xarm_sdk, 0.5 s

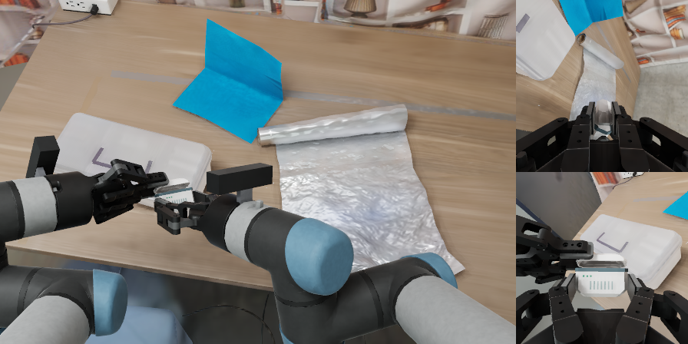R 344 191 229, 40 74 -54, 56 -67 -50, 57. L 359 236 245, 55 -67 -49, 26 -43 87, 19. Camera 45 25 873, 50 7 -86, 15 -99 0
right.set_servo_cartesian([344.1, 190.6, 228.6, -137.2, -42.8, 7.6])
right.set_gripper_position(572)
left.set_servo_cartesian([358.8, 235.7, 244.7, 119.7, -3.7, 37.4])
left.set_gripper_position(191)

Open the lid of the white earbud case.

right.set_servo_cartesian([344.2, 190.5, 228.6, -137.2, -43.0, 7.5])
right.set_gripper_position(173)
left.set_servo_cartesian([359.7, 239.7, 240.5, 120.8, 15.5, 48.8])
left.set_gripper_position(1)
